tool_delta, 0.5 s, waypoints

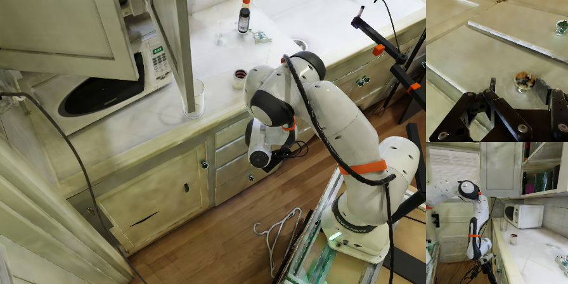R 221 1285 812, 17 69 70, -70 59 -41, 59. Camera 1011, 0 85 52, 100 0 0

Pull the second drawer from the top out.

R504510513498500501496
